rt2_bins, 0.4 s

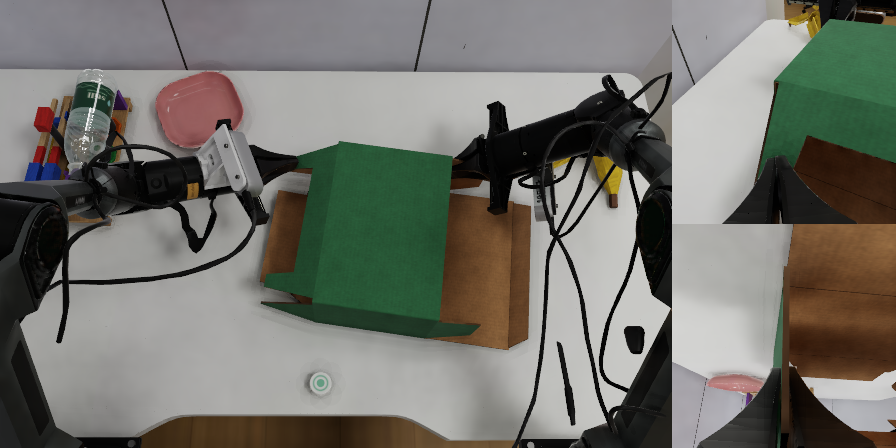R 411 -180 79, 8 70 -71, -100 8 -3, 2. L 410 60 102, 35 -87 -35, -93 -38 1, 0. Camera -5 2 856, 39 -1 -92, 0 -100 1

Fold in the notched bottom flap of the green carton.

0 128 128 128 128 128 128 255 124 104 108 128 128 128 255
